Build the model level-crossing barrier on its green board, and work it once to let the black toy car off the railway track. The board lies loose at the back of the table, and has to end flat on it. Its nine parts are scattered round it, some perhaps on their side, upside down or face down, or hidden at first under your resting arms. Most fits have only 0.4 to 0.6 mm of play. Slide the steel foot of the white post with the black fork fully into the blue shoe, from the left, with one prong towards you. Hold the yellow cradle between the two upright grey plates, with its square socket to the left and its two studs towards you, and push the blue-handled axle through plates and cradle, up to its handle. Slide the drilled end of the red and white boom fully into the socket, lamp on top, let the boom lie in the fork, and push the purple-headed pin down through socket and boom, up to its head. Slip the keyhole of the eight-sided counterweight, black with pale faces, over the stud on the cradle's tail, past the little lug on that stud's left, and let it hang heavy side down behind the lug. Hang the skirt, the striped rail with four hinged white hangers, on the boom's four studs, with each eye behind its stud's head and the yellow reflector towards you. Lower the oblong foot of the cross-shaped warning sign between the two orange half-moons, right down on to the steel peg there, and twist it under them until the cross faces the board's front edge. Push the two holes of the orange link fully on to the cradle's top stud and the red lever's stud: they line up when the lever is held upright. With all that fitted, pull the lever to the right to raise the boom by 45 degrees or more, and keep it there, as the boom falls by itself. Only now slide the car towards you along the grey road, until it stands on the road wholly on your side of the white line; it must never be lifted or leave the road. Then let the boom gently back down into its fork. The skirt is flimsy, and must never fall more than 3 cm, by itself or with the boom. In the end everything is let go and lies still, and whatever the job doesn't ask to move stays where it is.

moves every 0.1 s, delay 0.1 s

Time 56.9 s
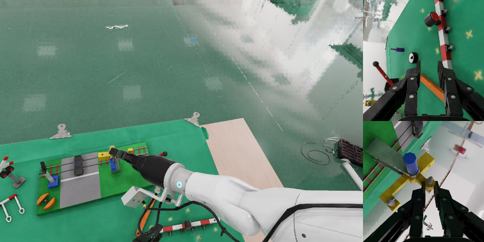C551 R462651338425542551446417487014e575572263 L504675287548551572491584447026e415592189

L547509494515529530500
L539508501511524525500
L534509501508519521500
L523507502506513514500e519495528
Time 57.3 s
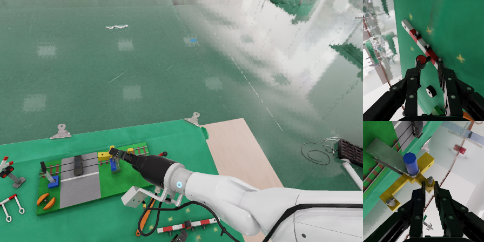C551 R462651338425542551446417487014e575572263 L520679285551558564441577477026e421590206

L517505501504509509500e514498515
L506505500501504505500
L503501501
hold
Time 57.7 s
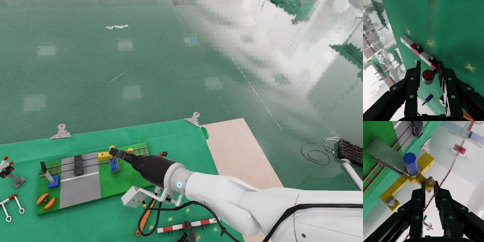C551 R462651338425542551446417487014e575572263 L525681286551561561430571487026e426589214

hold
hold
L501500503
L500500507499501501500
L499500511
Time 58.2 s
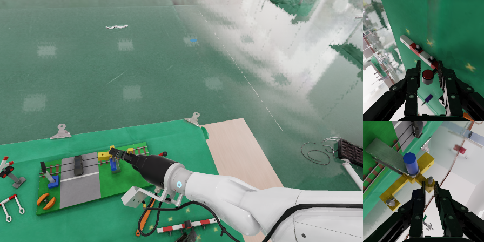C551 R462651338425542551446417487014e575572263 L525681286551562560430570487026e427589215

L499499513e500498503
L500500510e500501499
L499500508
L499501504
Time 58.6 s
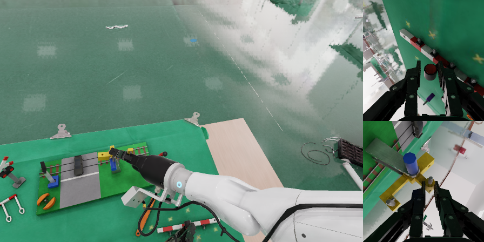C551 R462651338425542551446417487014e575572263 L525681291551562560430570487026e427587217

L500500503
hold
hold
hold
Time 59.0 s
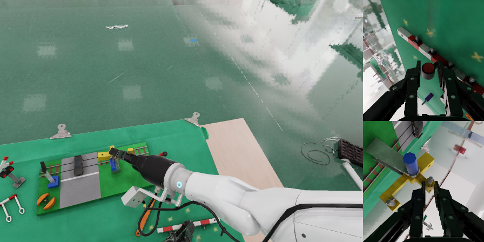C551 R462651338425542551446417487014e575572263 L524681292551562560429570487026e427587217

L501499500500500499482
L501499500500500499482
L499501499500500500487
L498502499500500500489
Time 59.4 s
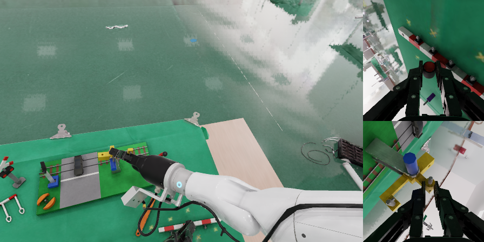C551 R462651338425542551446417487014e575572263 L525680292551562560430570488020e427587217

L498502499500500500489
L498501500500499500489
L498501500
L499501499
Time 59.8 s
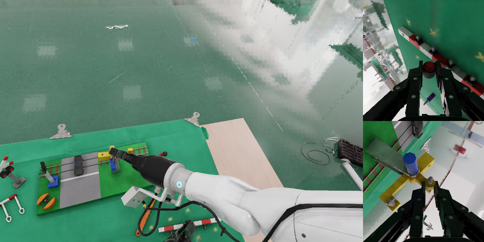C551 R462651338425542551446417487014e575572263 L525680292551561560430570488020e427588216

hold
hold
L500497499
L500494499
L497488500503504500490
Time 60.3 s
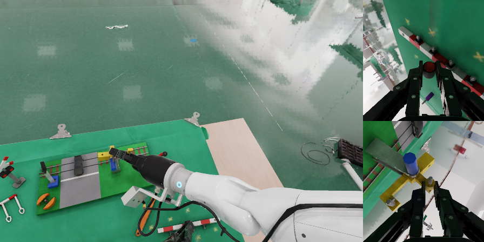C551 R462651338425542551446417487014e575572263 L524680291551562560430570486020e426587216

L494482503506507500490
L479480503510512503490
L469479501514515505490
L451484504515516511490e456485474
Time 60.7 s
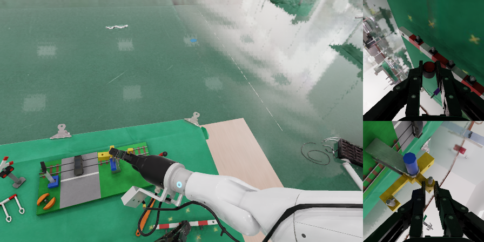C551 R462651338425542551446417487014e575572263 L519675291556557559428569501020e417584213

L442489503515516515490
L439486511511513514490
L439487513509511514490
L440483520506507512490
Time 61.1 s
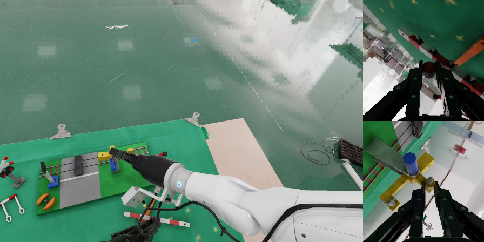C551 R462651338425542551446417487014e575572263 L499672292558558558420555525020e403578205

L441483521503505511490
L442480524501502509490
L443479525500500507490e484477498
L444479524499498506490e487480497
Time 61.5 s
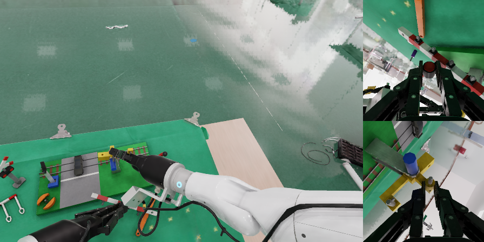C551 R462651338425542551446417487014e575572263 L473664301552564557415541532020e393565205

L443479526499498506490
L445477527498496504490
L446475528497493502490
L447476528496491501490
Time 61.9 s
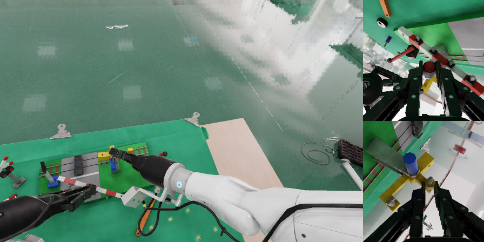C551 R462651338425542551446417487014e575572263 L450657310545569557411537526020e389558205

L446476529495489500490
L449479529494484495490
L453483528492480491490
L471493520490478485490
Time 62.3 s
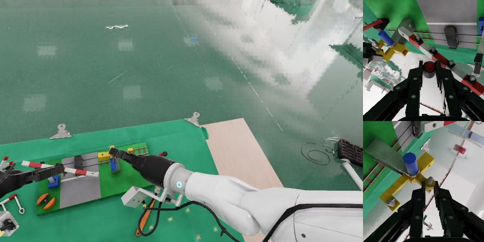C551 R462651338425542551446417487014e575572263 L429650320536573558409540507020e388551209

L486497517490477482490
L504502509493485487490
L511500508498494494490
L513499506
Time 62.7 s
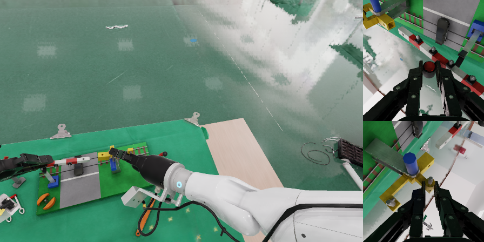C551 R462651338425542551446417487014e575572263 L421650326534573559422557474020e390551215

L511499504
L508499503
L505498502
L503498502
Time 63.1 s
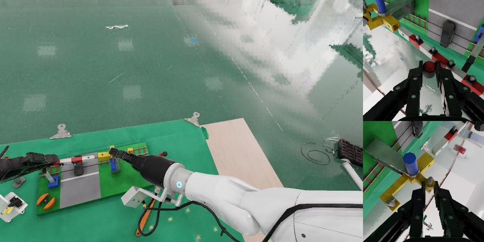C551 R462651338425542551446417487014e575572263 L423650327534573559423558473020e391551215

L503498502
L502498502
L502498502
L502498502
L502498502
L501498501
